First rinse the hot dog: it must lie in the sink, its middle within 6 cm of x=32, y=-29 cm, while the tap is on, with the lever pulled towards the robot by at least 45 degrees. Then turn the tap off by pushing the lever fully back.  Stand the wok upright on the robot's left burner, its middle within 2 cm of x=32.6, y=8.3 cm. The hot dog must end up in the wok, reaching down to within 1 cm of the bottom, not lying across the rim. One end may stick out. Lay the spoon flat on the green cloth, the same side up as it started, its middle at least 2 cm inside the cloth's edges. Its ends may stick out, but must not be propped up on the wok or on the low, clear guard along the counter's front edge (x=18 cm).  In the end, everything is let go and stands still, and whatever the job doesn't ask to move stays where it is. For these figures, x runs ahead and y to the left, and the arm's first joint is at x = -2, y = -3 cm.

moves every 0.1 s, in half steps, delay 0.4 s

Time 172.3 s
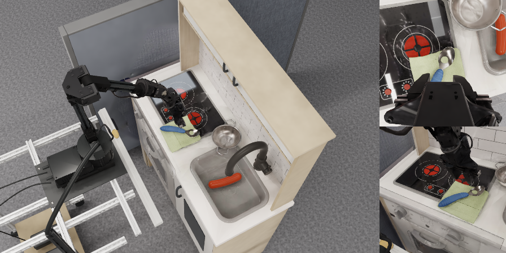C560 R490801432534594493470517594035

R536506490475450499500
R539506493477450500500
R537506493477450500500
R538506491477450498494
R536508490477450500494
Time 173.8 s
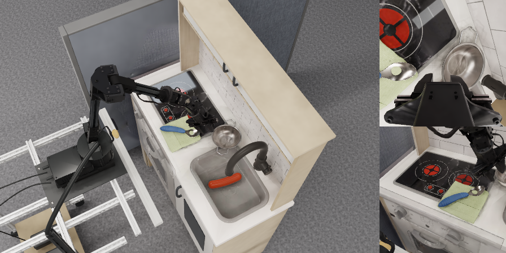C560 R509806426546588489412547509027

R502504501
R500506500
R500506500
R502504501
R502504501
R500506500
R500506500
R500506500
R500506500
R502504501
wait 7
R505512498
R511522494
R516536491
R521544489
R516534491
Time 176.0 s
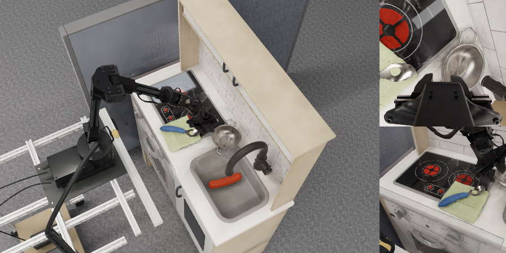C560 R510807426546588489412547508027

R507520494
R503506497500504500472
R503502499500502500472
R502500501500502500486
R500500500500502500495
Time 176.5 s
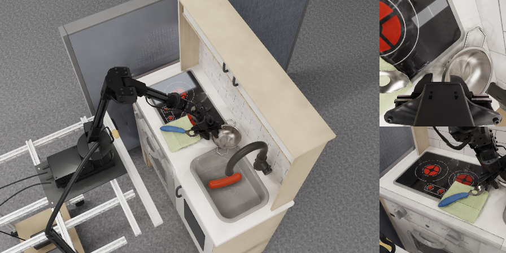C560 R514815424546588489412547506027

R500500500500502500495
R501500498500502500495
R499486497
R500472500
R500456500
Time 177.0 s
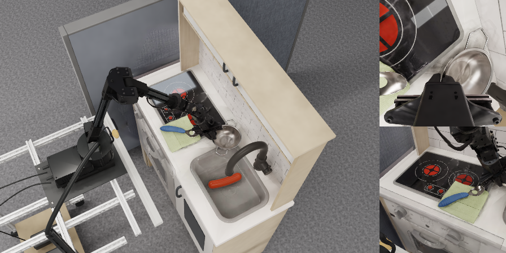C560 R514815424546588489412547506005

R502440501
R506450502
R504470501
R500484500
R500490500
R500494500
R500494500
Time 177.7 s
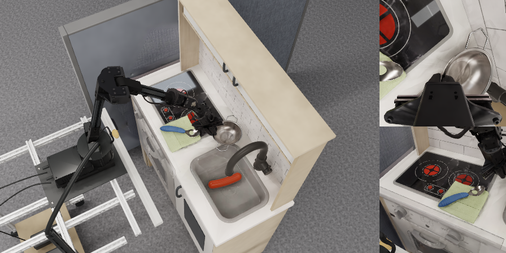C560 R514807424546588488412547506005

R500494500
R500492500
R500494500
R502494501
R500496500
R500494500
R500494500
R500496500
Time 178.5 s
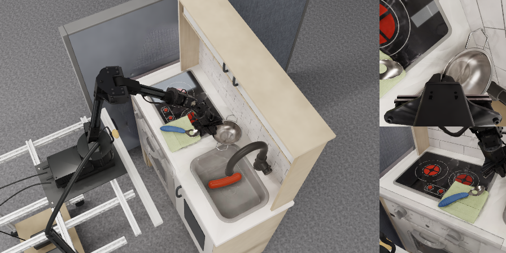C560 R514806424546588488412547507005

R500496500
R500496500
R502496501
R500496500
R500494500
R500496500
R500496500
R500496500
R500496500
R500496500
R500496500
R500496500
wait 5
R484500520502500501495
R466500538
R444502562504498501495
R427504584506494502495
R421504590505494504495
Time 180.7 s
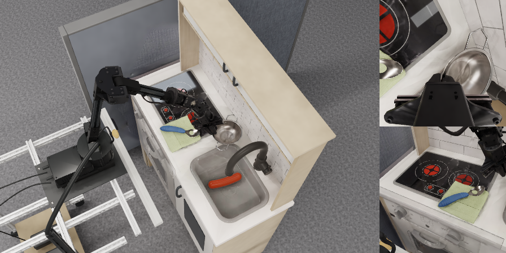C560 R514805424546588488412547507005

R420502592503494503495
R421502590502492501495
R418502591504490501495
R417504588504492501495
R420504585504494501495
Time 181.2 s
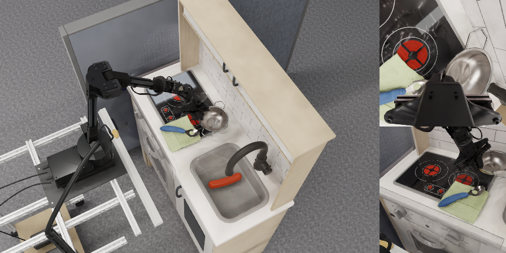C560 R502805439545589492412545514005

R418506586502492501495
R419508585502492501495
R438518568502492501495
R454530547502494501495
R475544520
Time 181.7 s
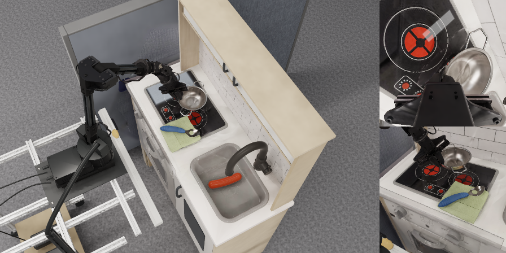C560 R484805458543590496411543516005

R489552506
R495540502
R494526500
R494514500497498501521
R494510500499498502521
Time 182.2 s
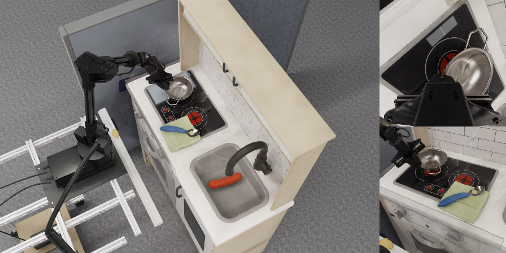C560 R474810470543590499411543515005

R494508500500498500515
R496508500
R494506500
R494506500
R494508500
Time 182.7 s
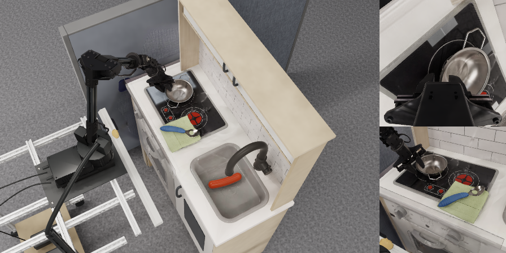C560 R474813470543590499411542515023

R496508500
R495506502
R494506500
R494508500
R494508500
R494506500
R495506502
R495506502
R494506500
R494508500
R494508500
R494506500
R494506500
R495506502
R495506502
R494506500
R494508500
R494508500
R494508500
R494508500
R494506500
R494506500
R495506502
R495506502
R494506500
R490484498
R487462501
R491442490502504501500
R497434480506508500500
R529458436520526499505
R556484397530542501505
R571498371532552501507
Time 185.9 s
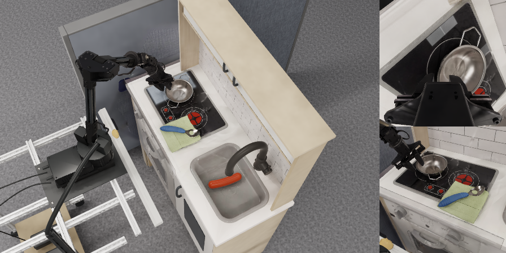C560 R473809469543590498411542515024

R575500366533556502500
R574500361533556502506
R575502359532558501500
R575502359532558501506
R572504356533560504500
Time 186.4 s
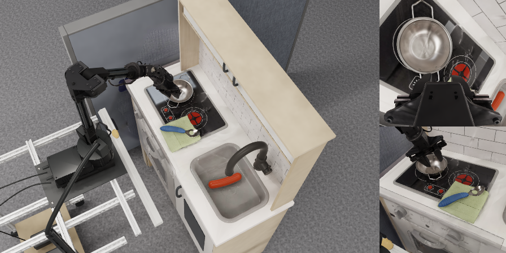C560 R483800453543590507418536545031

R570506355531560503506
R569510359530558505500
R559532379524546505500
R547552398518534505500
R533584425511520506500
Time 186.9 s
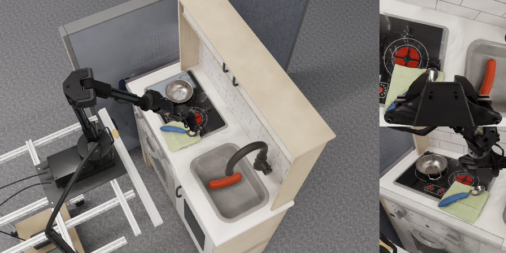C560 R501798423547587515445516582040

R527602446504510506500
R519604462501506509500
R515598467499504508500
R508566479500502506500
R497538490502504507500
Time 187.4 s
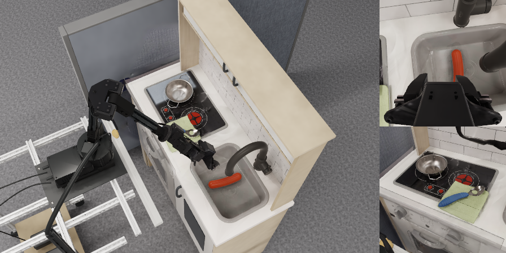C560 R516806399552584516468501595043

R497518497
R496510499
R496508499
R496508499
R494508498
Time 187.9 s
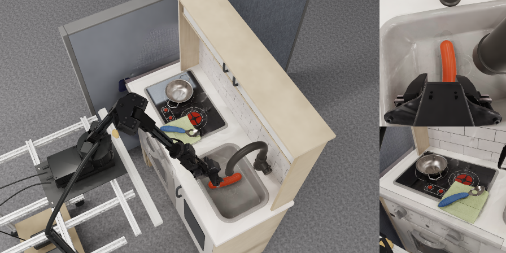C560 R520821394549586516470499595043

R494508498
R496508499
R496508499
R496508500
R496508500
R494508498
R494508498
R496508499
R496508499
R496508500
R496508500
R494508498
R494508498
R496508499
R496508499
R496508500
R496508500
R494508498
R494508498
R496508499
R501520496
R505534493
R508550486
R508560484
R505548487
R498532493
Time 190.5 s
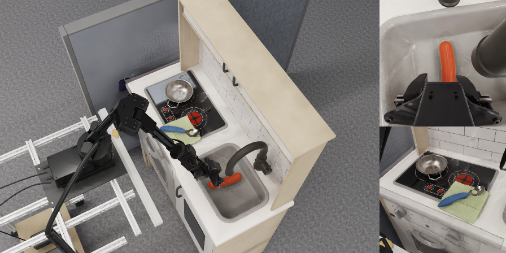C560 R521822394550585516470499595043

R495518496499500502460
R494510498499502502460
R494510500499502504471
R494508500499502504475
R494510498499502504475
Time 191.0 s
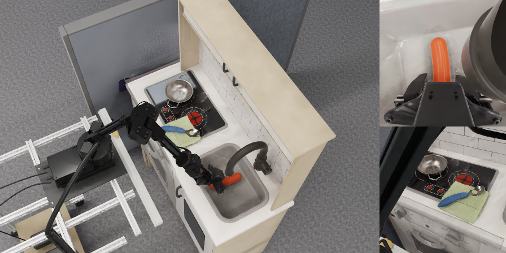C560 R523830391550585516470499595036

R494510500499502502475
R490496505
R485482507
R480466514
R478452519
R484466515
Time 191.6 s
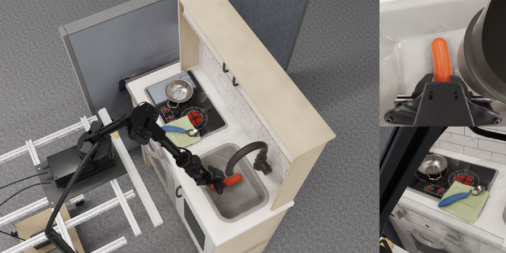C560 R524830391551585516470500596026

R491484507
R491500507
R491506507
R491506507
R491506507
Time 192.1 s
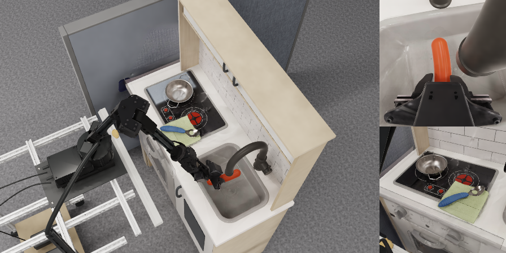C560 R522821391552584514472501596026

R493508508
R491508507
R491508507
R493508508
R493506506
R493506506
R491506507
R493506508
R493508508
R492508505
R492508505
R493508508
R493508508
R492508505
R492508505
R493508508
R493508508
R492508505
R492508505
R493508508
R493508508
R484486513
R475464520
R468426535
R465400547
R460406566499496504490
R453426583497498507490
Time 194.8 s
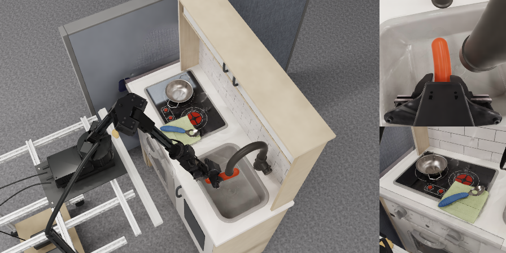C560 R520818392551585514473500596026

R439460609497498514490
R432484628495498519490
R428496639493498523490
R427496641494496521490
R424498638494494521490
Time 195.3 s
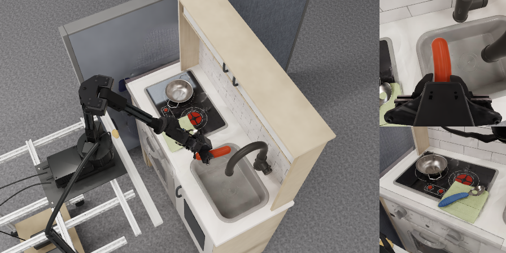C560 R511798405548587512478499598026

R425498636494494521490
R425498636494496521490
R426496639494496521490
R430506623492496521490
R434512612493496519490
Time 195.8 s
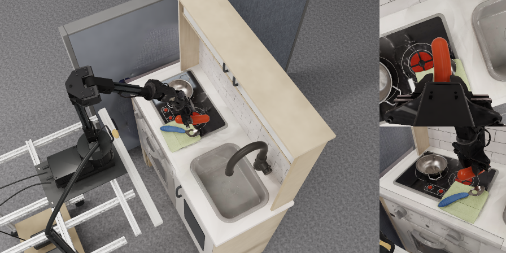C560 R495797435529595507486497599026

R451532573495498513490
R469548542495496507490
R483560517496500505490
R492562505
R492546499
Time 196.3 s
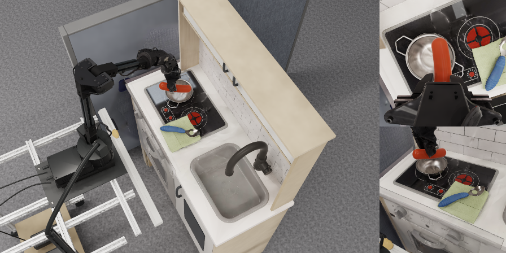C560 R481796463514599504488498599026

R493530497
R492518499497502501515
R492512499497500501515
R493510497499500502513
R493510497
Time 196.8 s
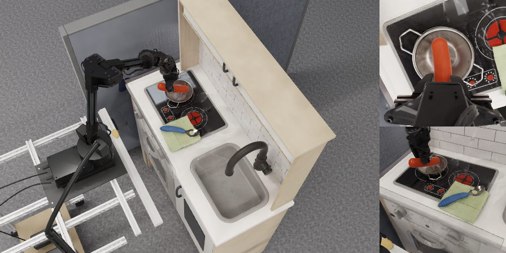C560 R480805468512599504487498599026

R493510497
R494510498
R493510497
R493510497
R493510497
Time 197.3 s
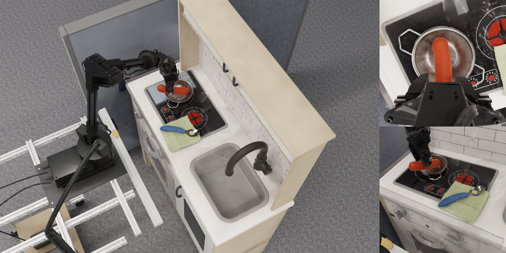C560 R479806468512599504487497599039

R494510498
R494510498
R494506500
R494506500
R494506498
R494506498
R494506500
R494506500
R494506498
R494506498
R494506498
R494506500
R494506500
R496506499
R496506499
R496504500
R496504500
R496506499
R496506499
R496504500
R497504501
R498504499
R497504501
R497486501
R496468500
R494446500
R495426502
R482416502
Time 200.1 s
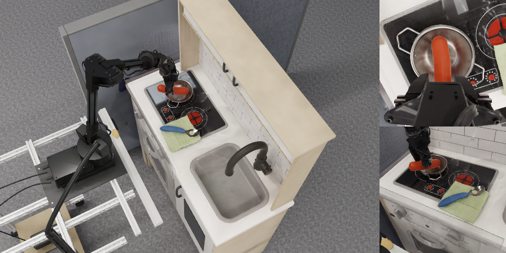C560 R479806467512599504487498599039

R465418495
R471446498
R484474502
R493492502
R496498500
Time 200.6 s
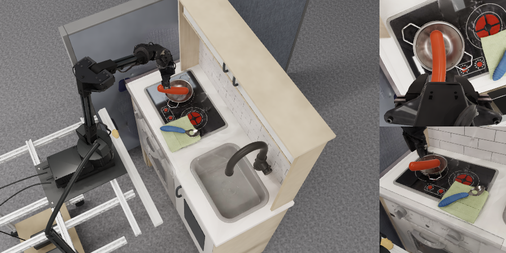C560 R476793465510599501488500599039

hold
hold
hold
hold
hold
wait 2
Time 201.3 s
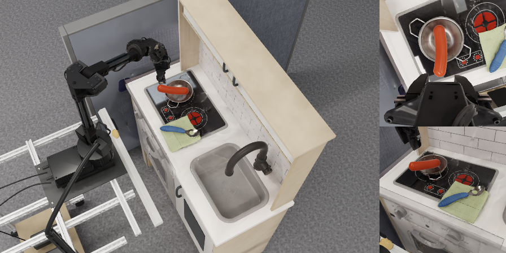C560 R473788466511599503487498599039

hold
hold
hold
hold
hold
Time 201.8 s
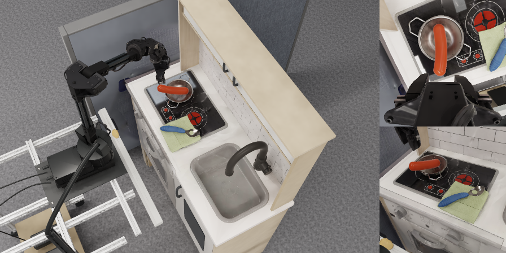C560 R473788466511599503487499599039

done
